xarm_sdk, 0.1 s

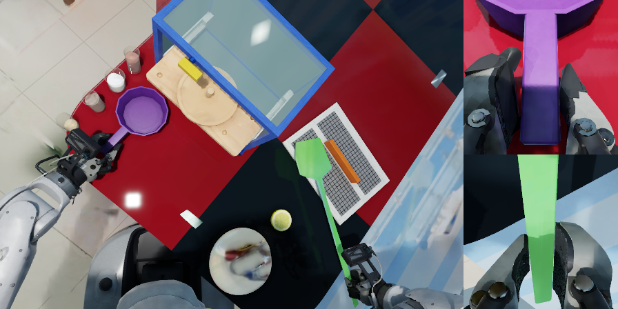R 21 -512 83, 0 2 -100, 26 -97 -2, 16. L 411 135 39, 69 -59 -42, -65 -76 0, 24. Camera 297 3 846, 10 -22 -97, -2 -97 22
right.set_servo_cartesian([21.4, -511.9, 83.0, -179.1, -0.3, 15.0])
right.set_gripper_position(112)
left.set_servo_cartesian([410.7, 135.4, 38.8, 180.0, -64.9, -40.6])
left.set_gripper_position(166)

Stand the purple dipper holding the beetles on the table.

right.set_servo_cartesian([28.2, -508.6, 82.9, -179.5, -0.2, 30.7])
right.set_gripper_position(0)
left.set_servo_cartesian([410.8, 135.3, 39.0, 180.0, -65.0, -40.7])
left.set_gripper_position(0)
